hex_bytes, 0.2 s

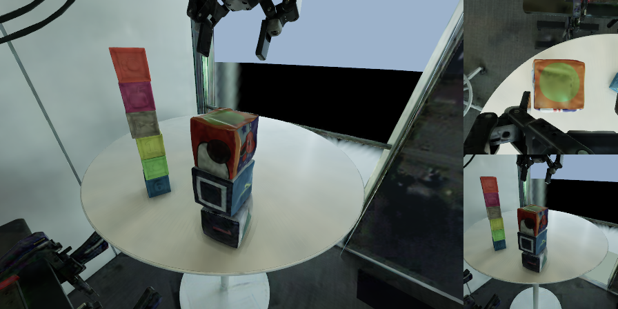R -4 5 273, -19 94 -29, -85 -1 53, 88. Camera 324, 1 49 87, 100 -3 0

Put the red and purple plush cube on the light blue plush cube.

800800800800800800013
